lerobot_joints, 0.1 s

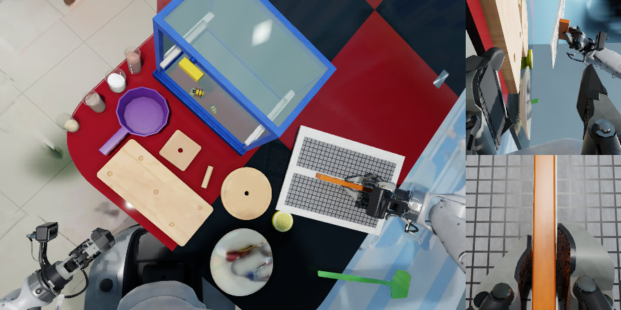R joints -103 17 54 -79 -69 -26 -60, 294 -475 141, 33 69 -64, 94 -24 22, 15. L joints 125 -82 -97 -89 -17 -45 -64, 173 145 58, 62 -79 1, -1 0 100, 46. Camera 297 3 846, 10 -22 -97, -2 -97 22
{"right_j1.pos": -103.4, "right_j2.pos": 17.4, "right_j3.pos": 54.2, "right_j4.pos": -78.6, "right_j5.pos": -68.6, "right_j6.pos": -25.9, "right_j7.pos": -60.0, "right_grip.pos": 13, "left_j1.pos": 125.0, "left_j2.pos": -82.2, "left_j3.pos": -96.8, "left_j4.pos": -88.9, "left_j5.pos": -17.2, "left_j6.pos": -45.2, "left_j7.pos": -64.0, "left_grip.pos": 38}

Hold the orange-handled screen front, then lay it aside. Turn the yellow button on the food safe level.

{"right_j1.pos": -106.3, "right_j2.pos": 7.2, "right_j3.pos": 63.6, "right_j4.pos": -70.4, "right_j5.pos": -63.6, "right_j6.pos": -36.7, "right_j7.pos": -52.2, "right_grip.pos": 0, "left_j1.pos": 124.8, "left_j2.pos": -82.2, "left_j3.pos": -96.9, "left_j4.pos": -88.7, "left_j5.pos": -17.1, "left_j6.pos": -45.1, "left_j7.pos": -63.9, "left_grip.pos": 38}
